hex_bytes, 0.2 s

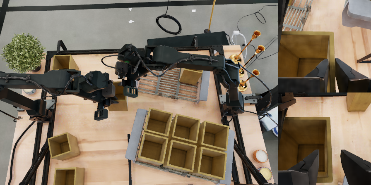R -80 782 357, -63 78 -2, -2 1 100, 25. L -97 796 276, 63 77 0, 2 -1 -100, 6. Camera 1034, 0 93 36, 100 0 0

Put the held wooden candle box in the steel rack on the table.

81A7FD8D980780481EC1A800800800800800800FFF
